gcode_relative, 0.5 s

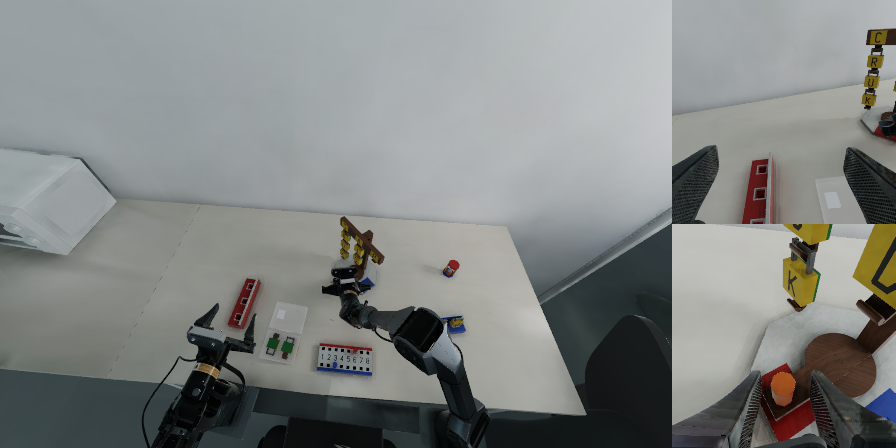R 405 13 42, 80 15 -58, 19 -98 1, 38. L 177 294 212, 98 -8 -17, -10 -98 -15, 100. Camera -56 18 917, 63 4 -78, 10 -100 2

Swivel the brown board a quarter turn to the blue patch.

T1 G91 G1 X0.0 Y-0.1 Z-0.4 A-0.2 B0.2 C0.0 S38.4
